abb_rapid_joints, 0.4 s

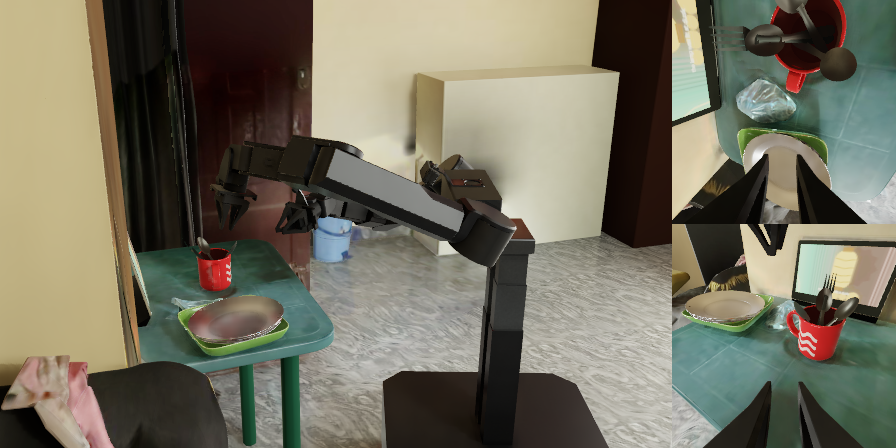R joints -45 45 41 -110 -67 5 33, 593 -103 123, 59 78 -20, 79 -61 -1, 21. L joints 116 -10 -118 55 106 -22 -81, 709 80 202, 24 14 -96, -84 -46 -28, 21. Torso joints 218. Base. Camera 393 1738 813, 3 -94 -34, -100 -3 0
T_ROB_R: MoveAbsJ [-44.8,44.7,41.4,-110.2,-66.6,4.9,33.1], vmax, fine, tool0;
T_ROB_R: g_MoveTo 20.6;
T_ROB_L: MoveAbsJ [116.1,-10.1,-118.0,54.8,105.7,-22.2,-81.3], vmax, fine, tool0;
T_ROB_L: g_MoveTo 21.4;
Set_torso [217.7];
Set_base [0.0,0.0,0.0];

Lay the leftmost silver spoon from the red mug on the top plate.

T_ROB_R: g_MoveTo 21.6;
T_ROB_L: MoveAbsJ [116.1,-7.5,-118.4,56.1,110.1,-4.1,-82.7], vmax, fine, tool0;
T_ROB_L: g_MoveTo 27.7;
